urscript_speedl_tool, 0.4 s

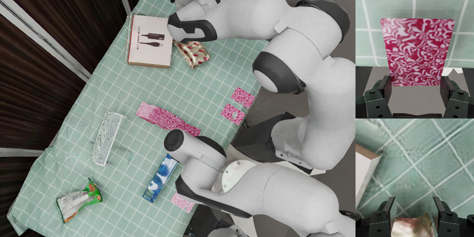R 37 1090 532, 2 100 0, 93 -2 36, 39. L 118 1080 -34, 40 88 -25, 49 2 87, 52. Camera 1126, 0 99 14, 100 0 0

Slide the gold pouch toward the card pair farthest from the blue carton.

speedl(in_tool([-0.088, 0.002, 0.007, 0.00, 0.00, 0.00]), a=5) # right
rq_move(138) # right
speedl(in_tool([-0.007, -0.071, 0.006, 0.01, -0.01, 0.03]), a=5) # left
rq_move(129) # left
